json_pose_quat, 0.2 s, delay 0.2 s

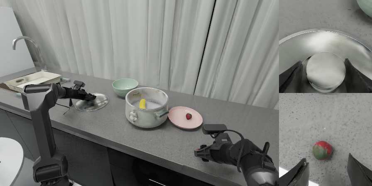R 254 -242 67, 59 23 -77, 37 -93 0, 47. L 463 476 42, 83 -11 -54, -14 -99 0, 54. Camera -156 -119 517, 81 31 -49, 36 -93 0
{"right": {"position": [0.254, -0.242, 0.067], "rotation": [0.062, -0.925, -0.176, -0.331], "gripper": 0.047}, "left": {"position": [0.463, 0.476, 0.042], "rotation": [0.030, 0.876, -0.061, 0.477], "gripper": 0.054}}

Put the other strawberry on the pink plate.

{"right": {"rotation": [0.063, -0.925, -0.176, -0.331], "gripper": 0.048}, "left": {"position": [0.462, 0.476, 0.058], "rotation": [0.028, 0.875, -0.064, 0.480], "gripper": 0.032}}
